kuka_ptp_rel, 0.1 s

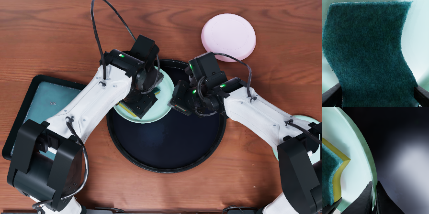R joints 28 102 61 -23 -25 51, 322 -5 81, 16 56 -81, -25 -77 -59, 5. L joints -24 104 79 -60 0 13, 314 97 104, 8 -2 -100, -63 -78 -3, 62. Camera 24 38 890, 33 -1 -94, 1 -100 2

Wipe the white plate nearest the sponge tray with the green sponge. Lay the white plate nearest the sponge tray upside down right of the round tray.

R: GRIP(0.0)
L: PTP_REL {A1 1.55, A2 0.35, A3 0.49, A4 -0.19, A5 0.05, A6 1.54}
L: GRIP(22.2)
